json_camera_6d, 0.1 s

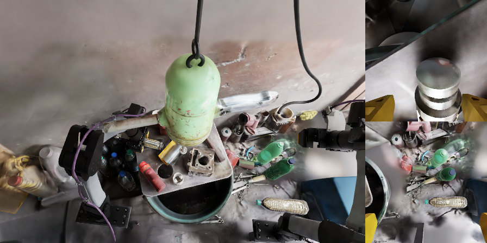R 467 64 721, 1 8 100, 100 8 -2, 93. L -193 104 1012, 19 47 86, 25 -87 42, 58. Camera 947, 2 -53 -85
{"right": {"position": [0.467, 0.064, 0.721], "rotation": [0.078, -0.994, 0.080, 0.997, 0.076, -0.019], "gripper": 0.093}, "left": {"position": [-0.193, 0.104, 1.012], "rotation": [-0.949, -0.135, 0.284, 0.250, -0.872, 0.421], "gripper": 0.058}}

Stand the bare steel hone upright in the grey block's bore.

{"right": {"position": [0.467, 0.064, 0.721], "rotation": [0.078, -0.994, 0.080, 0.997, 0.076, -0.019], "gripper": 0.093}, "left": {"position": [-0.187, 0.100, 1.021], "rotation": [-0.937, -0.146, 0.316, 0.263, -0.892, 0.367], "gripper": 0.057}}
